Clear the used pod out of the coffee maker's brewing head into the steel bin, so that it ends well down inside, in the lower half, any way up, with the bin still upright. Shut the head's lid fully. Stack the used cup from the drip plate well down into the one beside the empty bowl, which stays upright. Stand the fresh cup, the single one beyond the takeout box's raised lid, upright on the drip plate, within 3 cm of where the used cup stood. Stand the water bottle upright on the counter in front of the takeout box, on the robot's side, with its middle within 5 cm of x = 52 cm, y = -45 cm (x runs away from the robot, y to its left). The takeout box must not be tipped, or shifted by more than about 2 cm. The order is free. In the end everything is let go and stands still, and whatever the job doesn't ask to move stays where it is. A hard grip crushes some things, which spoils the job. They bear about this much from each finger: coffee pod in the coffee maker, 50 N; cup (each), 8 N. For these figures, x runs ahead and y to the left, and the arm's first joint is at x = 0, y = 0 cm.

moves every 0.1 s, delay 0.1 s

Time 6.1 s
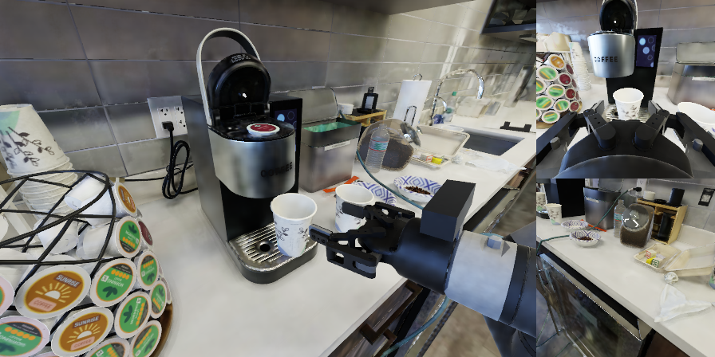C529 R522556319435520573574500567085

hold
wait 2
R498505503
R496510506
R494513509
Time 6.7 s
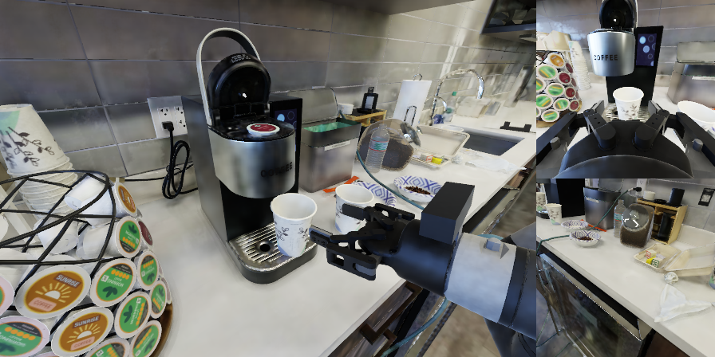C529 R521558320435521573574500567085

R493512509
R493511509
R493511509
R495507507
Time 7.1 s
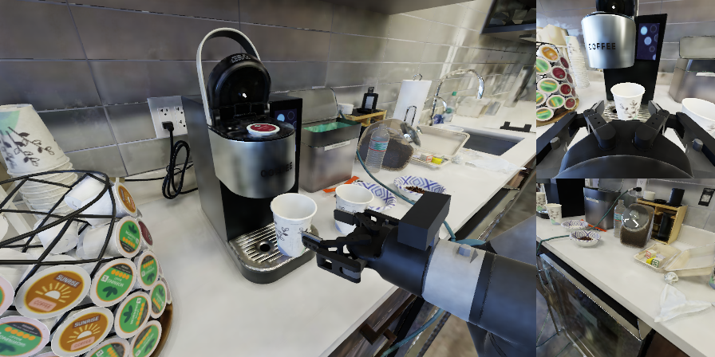C529 R519563323435521573575500567085

R495506508
R494507509
R492509511
R492509511
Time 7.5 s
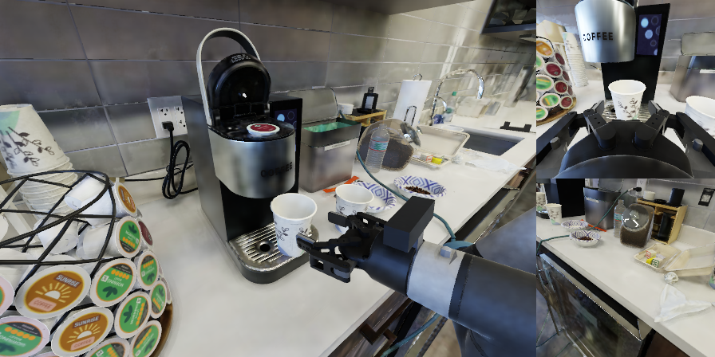C529 R517567326435521573575500567085

R492509511
R492509511
R494506507
R493502508
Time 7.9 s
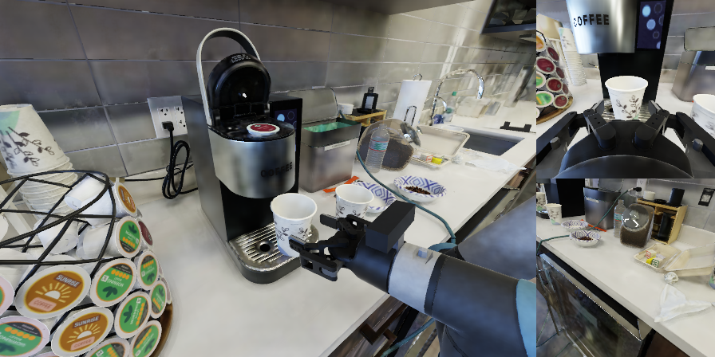C529 R515571329435521573575500567085

R491499510
R488499514
R488499514
R488499514
